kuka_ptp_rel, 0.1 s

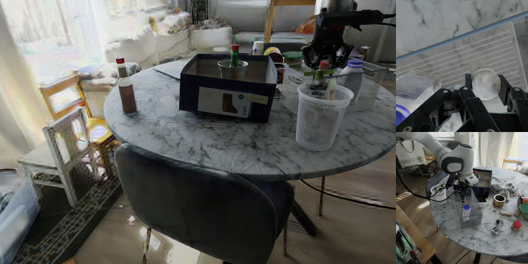R joints -22 15 -4 -126 3 136 27, 476 -229 104, -9 6 -99, 82 57 -4, 37. Camera 284 565 358, 57 -65 -51, -76 -64 -3

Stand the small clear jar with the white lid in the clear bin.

PTP_REL {A1 -0.06, A2 0.26, A3 0.06, A4 -0.02, A5 0.10, A6 0.30, A7 -0.12}
GRIP(0.3)
